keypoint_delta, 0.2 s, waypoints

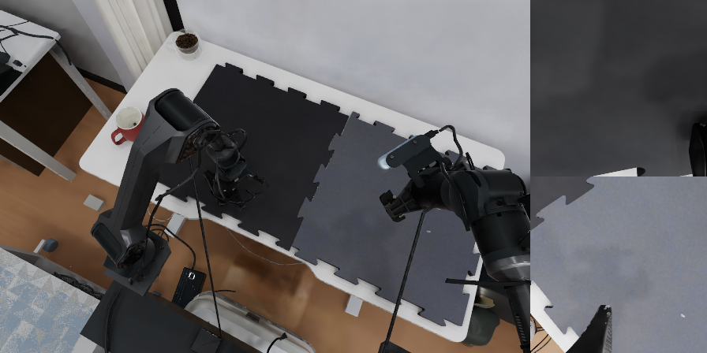R 264 595 209, -2 94 35, 85 -17 50, 88. L -122 932 286, -16 97 -16, 72 1 -69, 0. Camera 964, 0 93 36, 100 0 0

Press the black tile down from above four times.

R511489467506497519508497496 L502516504508502505508502506
